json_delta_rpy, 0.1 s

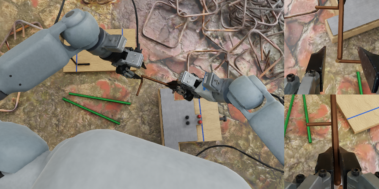R 337 -3 239, 1 71 -70, 100 -3 -1, 8. L 339 94 284, 1 -58 -82, -100 0 0, 39. Camera 108 20 1174, 18 6 -98, 31 -95 0

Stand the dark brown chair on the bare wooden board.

{"right": {"position": {"x": -0.5, "y": 2.2, "z": 0.5}, "rotation": {"roll": 0.2, "pitch": 0.0, "yaw": 0.2}, "grip": 0.00}, "left": {"position": {"x": 0.4, "y": 0.0, "z": 0.2}, "grip": 0.40}}
